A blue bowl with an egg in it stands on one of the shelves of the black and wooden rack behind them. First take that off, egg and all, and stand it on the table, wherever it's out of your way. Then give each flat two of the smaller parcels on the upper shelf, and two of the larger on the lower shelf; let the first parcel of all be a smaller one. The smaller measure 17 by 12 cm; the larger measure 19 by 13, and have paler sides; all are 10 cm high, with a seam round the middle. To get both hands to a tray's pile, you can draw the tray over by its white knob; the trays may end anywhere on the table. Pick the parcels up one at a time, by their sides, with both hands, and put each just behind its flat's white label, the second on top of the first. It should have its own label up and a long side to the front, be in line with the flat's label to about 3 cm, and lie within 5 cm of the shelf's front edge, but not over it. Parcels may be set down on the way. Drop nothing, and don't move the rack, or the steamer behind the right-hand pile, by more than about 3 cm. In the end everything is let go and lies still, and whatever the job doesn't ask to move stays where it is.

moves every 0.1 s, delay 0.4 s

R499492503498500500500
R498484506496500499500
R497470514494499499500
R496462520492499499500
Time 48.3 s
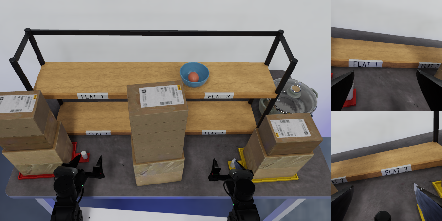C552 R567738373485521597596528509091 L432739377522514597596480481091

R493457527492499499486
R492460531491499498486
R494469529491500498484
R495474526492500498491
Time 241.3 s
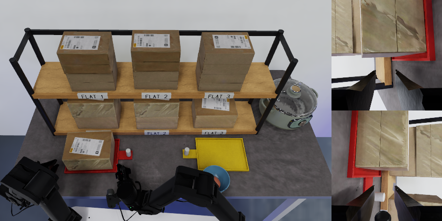C552 R459752371456525586498404527028 L395752377537525589498596474028

hold
hold
R498500504 L502500501
R496500508 L503500503
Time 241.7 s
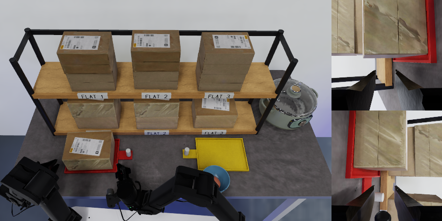C552 R459752371456524586499404526028 L395751377538524590500597474028

R494499513 L503499506
R493500516 L503500507
R491501518 L502500508
R490501520 L502501509
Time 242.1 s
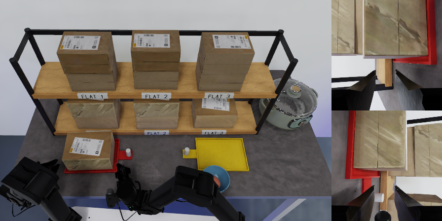C552 R459752372456524587500403526028 L396751377538523590501597474028

R490501518 L502500510
R491501517 L501500509
R484501506499495500500 L508498505500501500500
R477500497499492501500 L515497501501503498500
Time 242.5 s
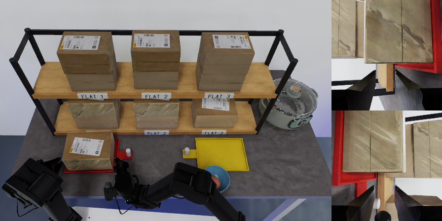C552 R456751378457523587501403526028 L398751379539522589502597475028

R474498487499488502500 L518494497502505495500
R470496481498483504500 L522492495504509492500
R465495476497480505500 L525490493505512490500
R464495475497479505500 L526488493506512490500
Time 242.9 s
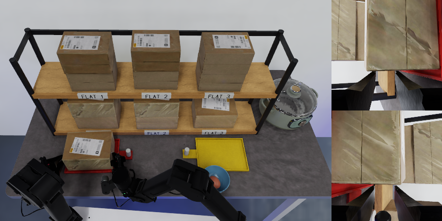C552 R452751384456523587501403526028 L400751381539523589502597475028

R464490475497479506500 L526484493507512490500
R465485475498479507500 L526480493507513490500
R465478475498479507500 L525474494507513490500
R465472475498480507500 L526470494507513490500
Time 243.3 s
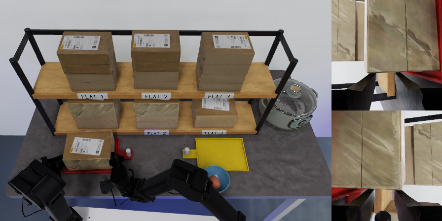C552 R452751384456523587501403526028 L401751381539523589502597474028

R465477475498480507500 L526475493507512490500
R465484475498480507500 L525482493507512490500
R465488475498480507500 L525486493507513489500
R465488475498480507500 L525486493507513489500
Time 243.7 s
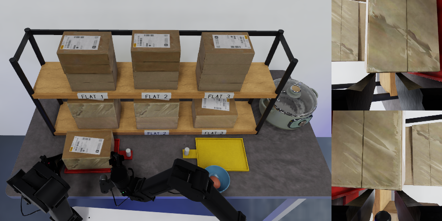C552 R452749384456523587501403526028 L401747382539523589501597475028

R465488475498480507500 L525486493507513490500
R465488475498480507500 L525485493507513490500
R465487475498480507500 L525485494508512490500
R465487475498480507500 L525485494508512490500
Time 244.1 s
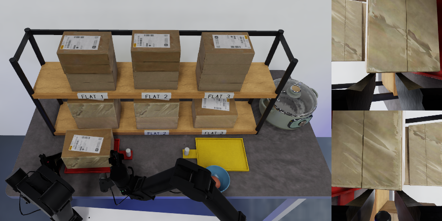C552 R452747384456523587500403526028 L401746382539523589502597474028

R465487475498480507500 L525484494508512490500
R465487475498480507500 L525484494508513490500
R465487475498480507500 L525485494508513491500
R465487475498480507500 L525485494508513491500
